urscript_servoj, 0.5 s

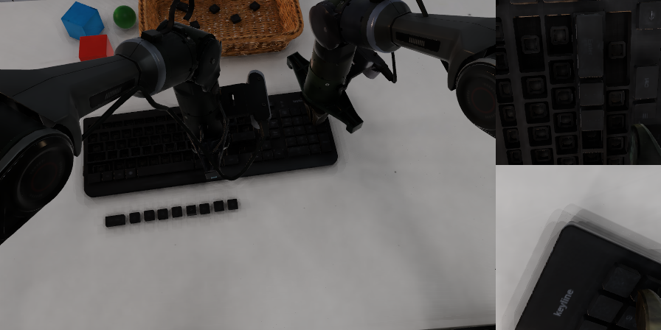R joints 24 132 -94 -3 57 87, 402 -137 34, -3 -1 -100, -89 -46 3, 3. L joints -36 128 -90 -4 54 55, 345 43 62, -3 -6 -100, -100 -5 3, 13. Camera 7 26 684, 44 -5 -90, -11 -99 0
servoj([0.4271, 2.3121, -1.6413, -0.0570, 0.9928, 1.5182]) # right
rq_move(247) # right
servoj([-0.6237, 2.2397, -1.5682, -0.0774, 0.9422, 0.9532]) # left
rq_move(221) # left

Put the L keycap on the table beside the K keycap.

servoj([0.4237, 2.3706, -1.6273, -0.0635, 0.9133, 1.5238]) # right
rq_move(246) # right
servoj([-0.8227, 2.2246, -1.3447, -0.0747, 0.7142, 0.7701]) # left
rq_move(255) # left
